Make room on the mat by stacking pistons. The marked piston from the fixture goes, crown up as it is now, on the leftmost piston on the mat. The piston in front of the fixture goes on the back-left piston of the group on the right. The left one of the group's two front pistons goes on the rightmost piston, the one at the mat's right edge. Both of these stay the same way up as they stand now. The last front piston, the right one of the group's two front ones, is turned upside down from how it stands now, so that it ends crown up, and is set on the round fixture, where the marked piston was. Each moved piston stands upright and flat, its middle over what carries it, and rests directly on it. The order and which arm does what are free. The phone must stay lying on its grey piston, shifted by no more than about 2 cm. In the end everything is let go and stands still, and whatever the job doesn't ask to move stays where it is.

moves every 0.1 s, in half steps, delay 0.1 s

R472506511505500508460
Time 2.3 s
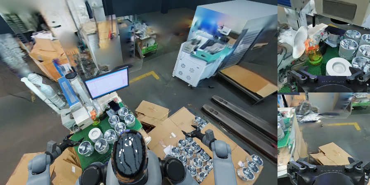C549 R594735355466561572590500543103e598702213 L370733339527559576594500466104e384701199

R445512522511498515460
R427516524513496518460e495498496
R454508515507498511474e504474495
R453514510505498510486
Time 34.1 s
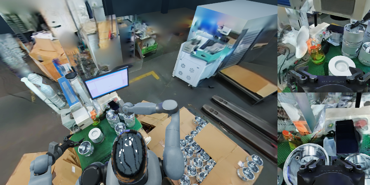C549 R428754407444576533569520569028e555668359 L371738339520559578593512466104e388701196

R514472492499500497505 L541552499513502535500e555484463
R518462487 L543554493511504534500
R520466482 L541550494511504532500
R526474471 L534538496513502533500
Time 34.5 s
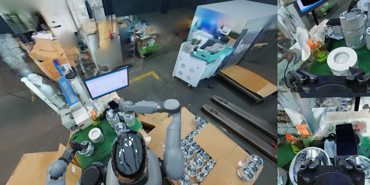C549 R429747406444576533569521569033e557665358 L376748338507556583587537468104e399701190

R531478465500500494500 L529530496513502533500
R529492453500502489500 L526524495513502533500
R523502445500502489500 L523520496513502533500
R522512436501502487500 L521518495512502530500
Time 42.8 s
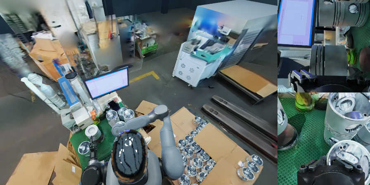C549 R435770365475589538573492568011e540687361 L391754342475506597502600495098e407709189

R494488504 L503466510507502503490
R496488505 L503466510507502503490
R495488507 L505466510507502503490
R496490505 L505466508509502504490
R496492505 L505464508509502504490
R496492505 L505464510507502503490
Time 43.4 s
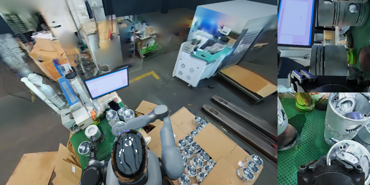C549 R435769365474589538573492568011e540687361 L391754342475505597501600495098e407709189

R496492505 L505466510507502503490
R496492505 L505466510507502503490
R496492505 L505464508509502504490
R498494506 L505464508509502504490
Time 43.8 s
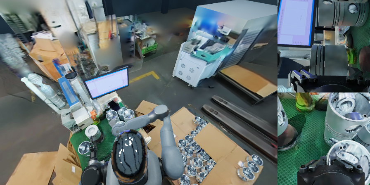C549 R435769366474589538573492568011e540687361 L391754342475506597502600494098e407709189

R499496504 L505464510509502504490
L505466510507502503490
L505466508508502501490
R498486499489502513490 L500460500509498504490
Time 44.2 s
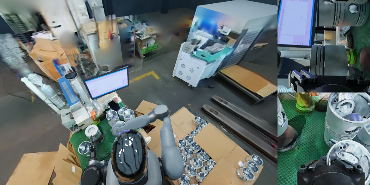C549 R435768366474589539573492568011e542687361 L391754342475506597501600495098e407709189

R497474497480506525490 L497454492511496504490
R500470496476506529490 L494450487513494505490
R498476489473504531490 L494450487513494505490
R498478489472504530490 L490456481511492504490
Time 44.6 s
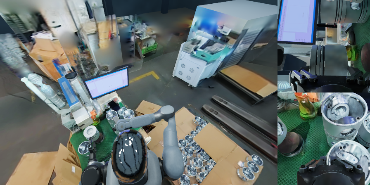C549 R434763366458587526574516565011e555690359 L389752338470503595500600497098e411707187

R501478492473504531490 L490462477509492504490
R500480494473504532490 L489466472507490503490
R500482494473504532490 L487466472507490503490e505474491
R501484496475504531490 L485468471509490504490e498472493
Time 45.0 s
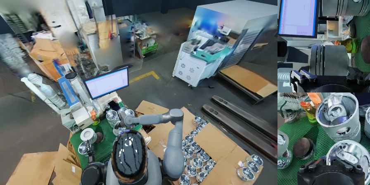C549 R435759366442581514571540558011e569695355 L385751332463502593501600498098e416704185

R503486499475504533490 L487470472509490504490
R503490499473504532490 L486476469507490503490
R504492500473504532490 L482480468506488502490
R503492499474504535490 L483478470505488504490e500478496
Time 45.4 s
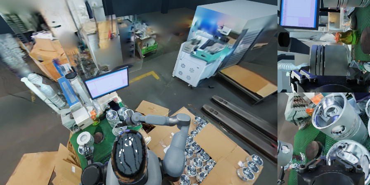C549 R436758366425566502559566546011e582704346 L381752324454502589501600499098e418699183

R503492499474504535490 L485476471507490505490e493478497
R504496500474504535490 L491480479507494505490
R504496501473504537490 L493482485505494504490
R504498501473504537490 L492484486505494504490
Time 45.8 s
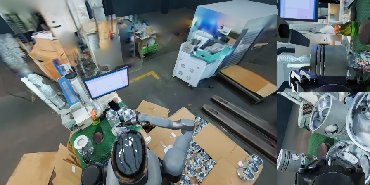C549 R438758367413549496545583534011e588710340 L379753318448502586501600498098e419696182

R506500502473504537490e511528476 L493484491507496503490e493500502
R506502502473504537490e505526481 L497488497507498503490e483504504
R507506503473504537490 L500490504505500504490
R506512500474504535490 L502490507507502505490
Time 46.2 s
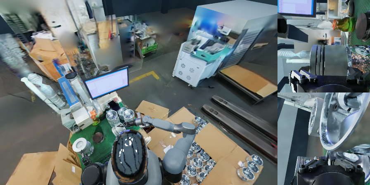C549 R440760369403523492522596517010e590718334 L377756314445503583502600498098e419697182

R506514502476504534490 L501490509507502505490
R502516501481502527490 L501492509505502504490
R500516500487500518490 L501490509
R497508497490500515490e486502510 L502492507
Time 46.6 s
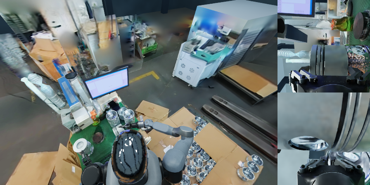C549 R442766370401509492508599507010e589724331 L377758314445502584501600499098e419698183

R496502494492500510490e491492514 L502494505502502501490
R497506492494500504490 L500496504e489498502
R499508491 L500498504
R499510491 L501498503
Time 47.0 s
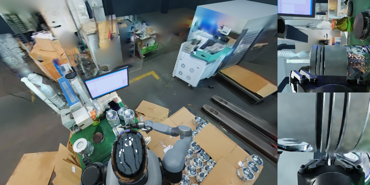C549 R442767370400504492504600505010e587724333 L377758315445501584500600499098e418699183

R499514491496500500490e496488511 L501500503
R500516489e496484516 L501502503500500500490
R501518487 L502502501
R502522488 L502504501
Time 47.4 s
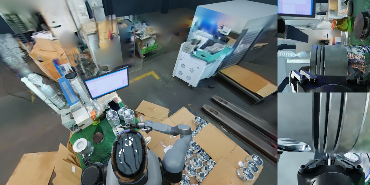C549 R441767370400503492503600505010e586722335 L377758315445500584500600500098e418699183

R502520490
R502520490e499496504
R501520487
R501520487
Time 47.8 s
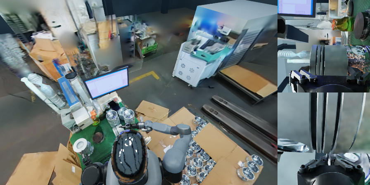C549 R441767370400503492502600505010e586722335 L377758315445500584500600500098e418700183

R502518488
R502518488
R502518488
R502518488
R502518488
R502518488
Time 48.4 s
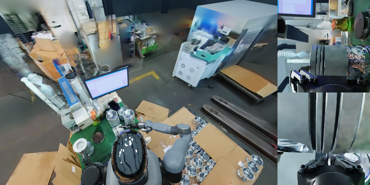C549 R441767371400503493502600505010e586721336 L377758315445500584500600500098e418700183

R502518488
R501512492497498497540 L502500501499500497514
R500508494497498497540 L502498501499500497507
R530500501498500499540 L502500501498500499506
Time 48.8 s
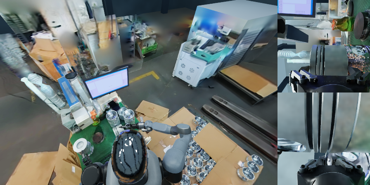C549 R442769370400504492504600504025e586721335 L377758315445500584500600500099e418700183

R558494509499502502527
R550500508499502502513
R544496504501500498506 L514498480
R549490501502498494500e530458499 L529494458
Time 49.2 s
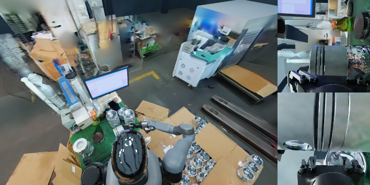C549 R450768372400505493504600505060e591717334 L378758314445501584500600499103e418698183

R540482507506498485500e533442504 L536490445
R519476501506498479500 L537484443e503434493
R507472494504498484500 L530484454e491444496
R503478493506496485500 L530480456
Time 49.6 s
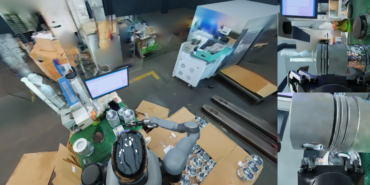C549 R457764374402518493517598511061e597707334 L385755303445501584500600499103e422686181

R499484491505496481500e508450512 L534470451
R497476492505496481500e505444515 L535468447
R492482488510496474500 L520482471e481460504
R485486484512496468500 L505496491e468488505
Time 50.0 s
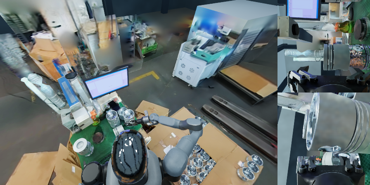C549 R457762375407536493534592518061e597697337 L391750294445501583500600499103e423676181

R475482476512494468500
R469488473510494468500
R468490473510494468500
R469492473512494468500
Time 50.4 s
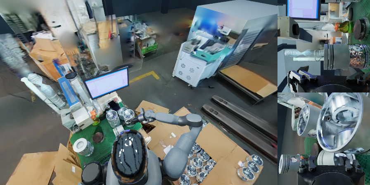C549 R453760373418557495553580527061e594689341 L391749294445501584500600499103e420675181

R473494475512492468500
R475498476510492468500
R477502483510494468500
R480508484512494468500
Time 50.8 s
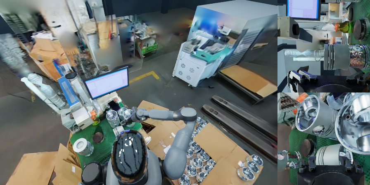C549 R447758370437577499572559537061e581678350 L391749294445501584500600499103e419675181

R483514487513494466500
R485516490511494466500e421490532 Le489500502
R485516494513494466500e420504530 Le489500502
R482516491510494468500
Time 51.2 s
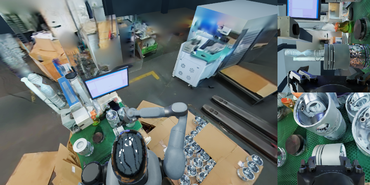C549 R445761369456589506581537545061e567673356 L391749294445501584500600499103e419675181

R483516489509494471500
R486512497509496476500e432516515
R494514498506498479500e449538511
R493512491502500490500
